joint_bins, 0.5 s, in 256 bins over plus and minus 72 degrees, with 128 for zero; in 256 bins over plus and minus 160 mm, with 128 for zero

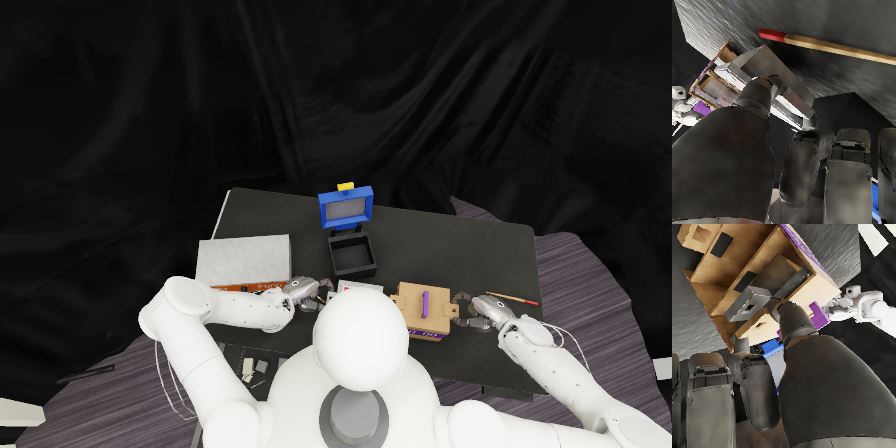R joints 87 -98 -33 110 -80 -13 18, 325 -325 137, 9 60 -80, -99 14 0, 38, tips -44 -75 204, -42 -125 202, -23 -72 106, -6 -78 95, 15 -80 89. L joints 101 -39 -61 105 -57 -42 1, 379 64 65, -7 -63 -78, 99 -12 1, 37, tips -47 76 199, -45 127 201, -18 76 104, 0 81 93, 21 83 87. Camera 10 32 1243, 48 1 -88, 2 -100 0

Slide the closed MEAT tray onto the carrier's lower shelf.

128 128 128 128 128 128 128 0 128 128 128 128 128 128 128 128 128 128 128 128 128 128 128 125 132 131 127 129 127 127 0 128 128 128 128 128 128 128 128 128 128 128 128 128 128 128
